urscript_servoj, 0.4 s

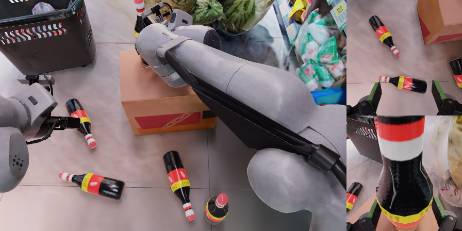R joints 27 24 11 -95 65 175 -73, 703 152 367, 62 62 -49, 71 -70 1, 88. L joints 6 -62 6 -160 0 124 10, 345 360 378, 46 -1 -89, 1 -100 2, 88. Camera 3 4 987, 52 6 -85, 3 -100 -5
servoj([0.4681, 0.4243, 0.1868, -1.6511, 1.1424, 3.0512, -1.2664]) # right
rq_move(0) # right
servoj([0.0970, -1.0870, 0.1002, -2.8006, -0.0003, 2.1719, 0.1679]) # left
rq_move(0) # left

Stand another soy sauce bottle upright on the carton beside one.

servoj([0.3494, 0.0835, 0.1248, -1.9716, 1.0189, 2.7139, -1.2755]) # right
